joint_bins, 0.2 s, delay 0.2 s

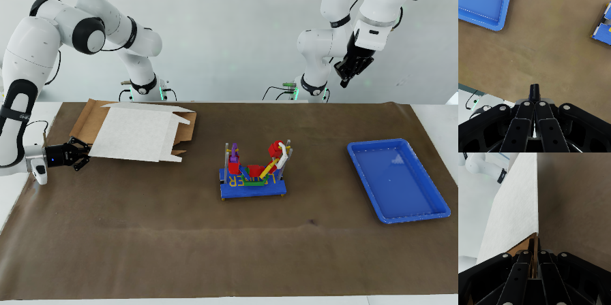R joints -17 38 -18 -95 37 68 -102, 441 -508 43, -44 81 -39, 59 -7 -80, 4. L joints -9 -28 -5 -119 -2 92 -33, 394 334 330, -1 -1 -100, 40 -92 0, 0. Camera 1041 -46 876, -58 3 -82, 2 100 2

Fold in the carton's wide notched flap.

128 107 128 104 130 150 110 0 120 128 131 125 118 130 150 0
